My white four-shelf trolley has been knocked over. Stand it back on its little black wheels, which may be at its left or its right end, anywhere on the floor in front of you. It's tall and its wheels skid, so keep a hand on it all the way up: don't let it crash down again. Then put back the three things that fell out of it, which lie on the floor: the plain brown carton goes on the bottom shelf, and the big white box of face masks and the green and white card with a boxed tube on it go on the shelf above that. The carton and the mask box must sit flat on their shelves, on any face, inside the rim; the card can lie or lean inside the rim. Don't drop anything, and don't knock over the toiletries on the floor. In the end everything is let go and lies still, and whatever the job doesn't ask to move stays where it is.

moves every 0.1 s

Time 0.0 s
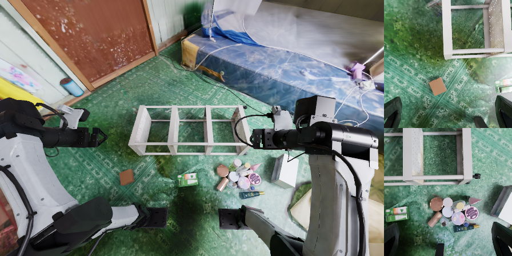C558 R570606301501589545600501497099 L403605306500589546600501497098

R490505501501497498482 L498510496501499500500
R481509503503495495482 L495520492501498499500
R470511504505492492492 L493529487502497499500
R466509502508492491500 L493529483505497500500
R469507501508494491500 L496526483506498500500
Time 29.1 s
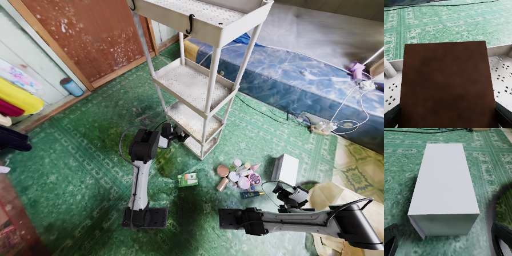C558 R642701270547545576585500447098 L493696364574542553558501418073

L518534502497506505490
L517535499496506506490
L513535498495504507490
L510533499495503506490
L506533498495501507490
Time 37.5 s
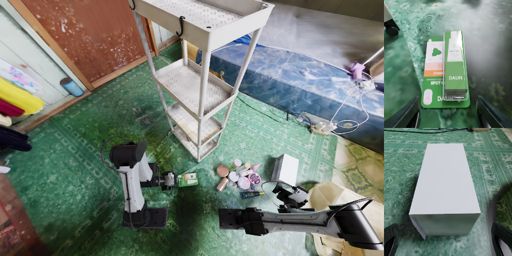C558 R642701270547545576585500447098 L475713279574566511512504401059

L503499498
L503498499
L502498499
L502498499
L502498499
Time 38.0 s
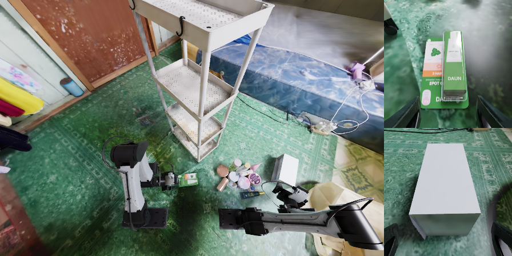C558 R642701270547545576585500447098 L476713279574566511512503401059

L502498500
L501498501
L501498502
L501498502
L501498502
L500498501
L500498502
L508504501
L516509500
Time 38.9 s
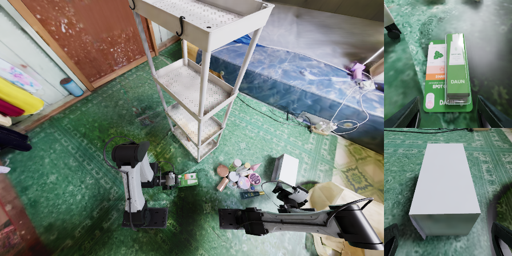C558 R642701270547545576585500447098 L478713281575565514510509401059

L525519494496500499500
L528527486491498499500
L524528489490496500500
L519528496489495502500
L515525503492494503500
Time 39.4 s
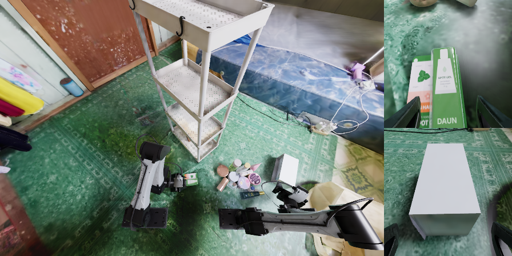C558 R642701270547545576585500447098 L490720278578562509506507400059

L514522506495494503500
L507518503495495503500
L501514503496495503500
L498509505498496502460
L497508504499497502460
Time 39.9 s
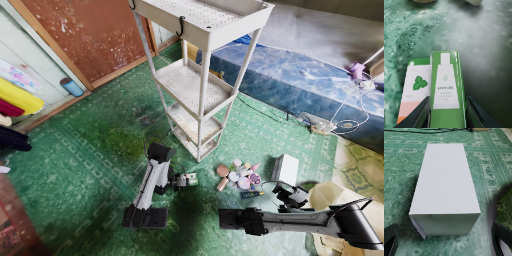C558 R642701270547545576585500447098 L493723278578562509509503400032

L498508503500498502463
L498508503500498502473
L497508503500498503474
L497507501499498503474
L497498501499498503490
L496489500499498503490
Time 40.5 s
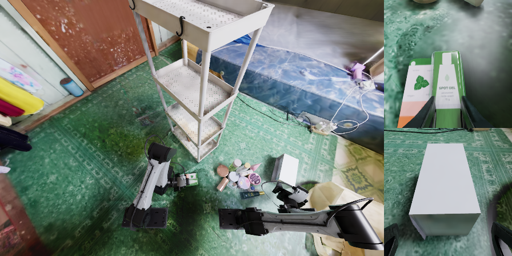C558 R642701270547545576585500447098 L493723278578562509510503401027

L497477503501498502490
L496466503
L494452507503497498490
L492442512505496496490
L486435520508493492490
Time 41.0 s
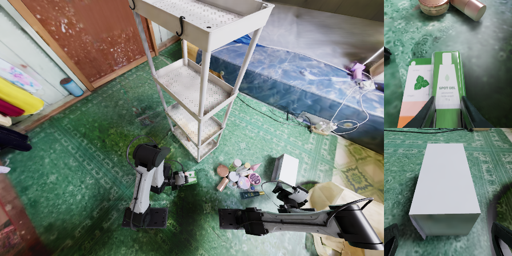C558 R642701270547545576585500447098 L490708280576564513515502401027

L483432524510492489490
L481433525511491488490
L481434525512492487490
L481435525512492487490
L480435526513492486490
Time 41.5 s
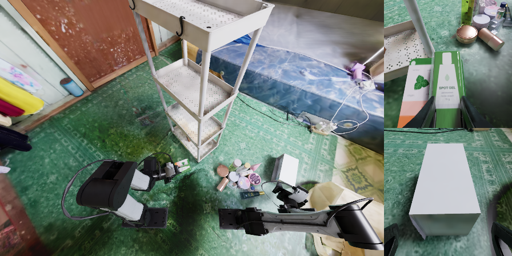C558 R642701270547545576585500447098 L481684291579553532533508406027

L480434527513492487490
L480434528511492487490
L480431532511493488490
L480430534511492488490
L483431536510493489490
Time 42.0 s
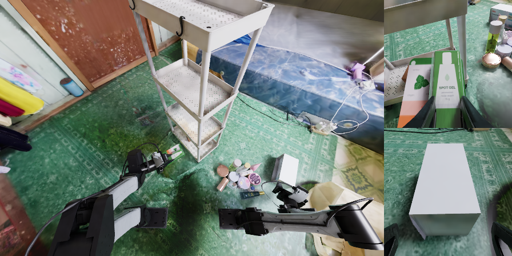C558 R642701270547545576585500447098 L473660304579537549547515413027

L486434537507493490490
L494439543503494491490
L499443548502494492490
L504455546500495494490
L508468542498495495490
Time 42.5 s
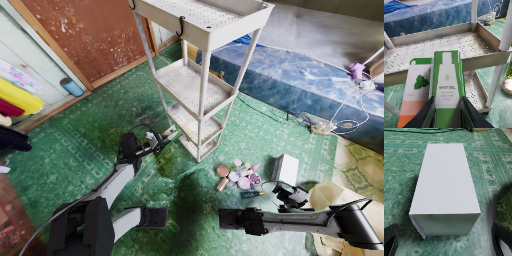C558 R642701270547545576585500447098 L472640322578527557555514418027

L509472540499495496490
L506478529500496498490
L506479530501496498490
L509479534502495498490
L511478539502495498490
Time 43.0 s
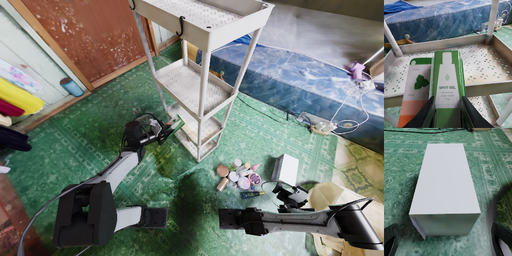C558 R642701270547545576585500447098 L475635333577526559558510419027

L507480531502496499490
L505482527502496499490
L506485524502496499490
L507487523501497499490
L506487520502497499490
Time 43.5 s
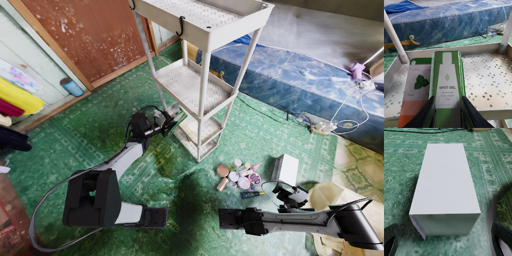C558 R642701270547545576585500447098 L479632345575526561562508422027

L504486518503497500490
L504487515503497500490
L503487514503498500490
L503488513503498500490
L503487513503498500490
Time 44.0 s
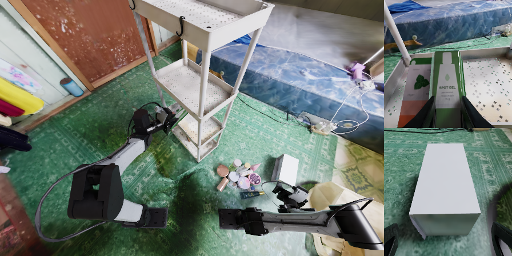C558 R642701270547545576585500447098 L481631349573526563564507423027

L504488512503498500490
L502488509503499500490
L501489507
L500489505
L500489505
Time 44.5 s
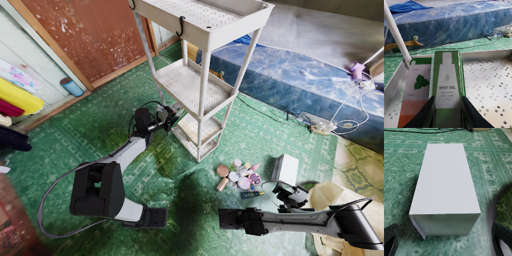C558 R642701270547545576585500447098 L481631351573526563564507424027

L500490504
L500490504
L500492503
L500495502
L500497501
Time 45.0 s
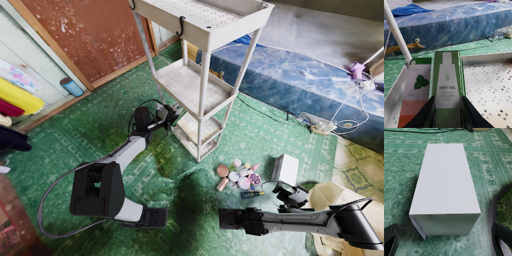C558 R642701270547545576585500447098 L481629352572525564564509424027

hold
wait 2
L506499509
L512500518499499499490
L518503527
L519508531497497499490
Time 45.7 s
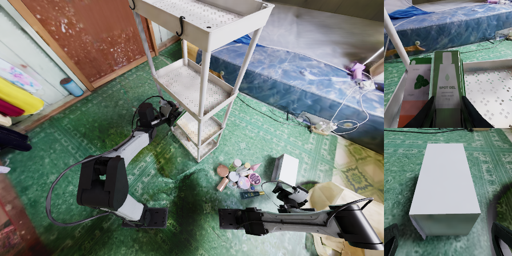C558 R642701270547545576585500447098 L486628358573524564564509424027

L516510532496496500490
L513511530495496500490
L508514527494495501490
L504518524493495502490
L500522520490494505490
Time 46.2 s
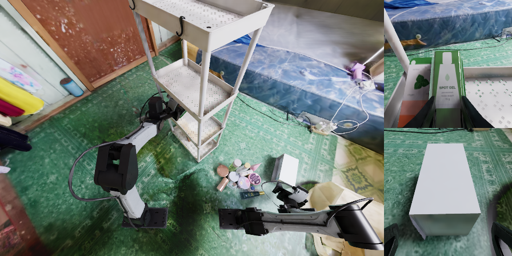C558 R642701270547545576585500447098 L491633369569531565567504426027

L497524518489493507490
L495522515490494508490
L495521513492495508490
L495521511493496508490
L496521509493497508490
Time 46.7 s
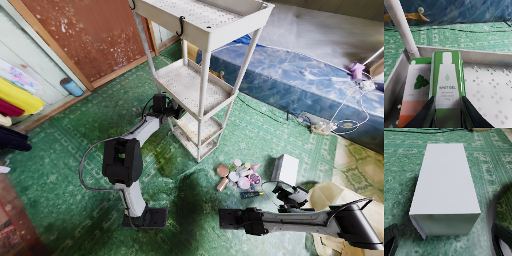C558 R642701270547545576585500447098 L490642374561549563572497431027

L497517506495498507490
L498514505496499507490
L499513504497500507490
L500513504497500506490
L500512503498501505490
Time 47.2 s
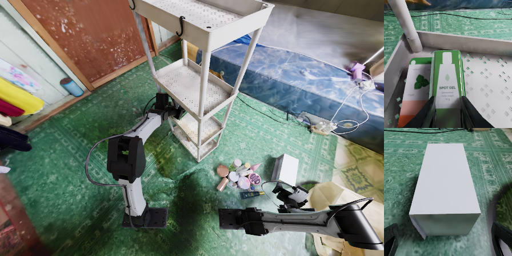C558 R642701270547545576585500447098 L489646375556558560574497433027

L499513502497501506490
L499513501496501506490
L500512501496501506490
L501509501498501505490
L501507502500501503490
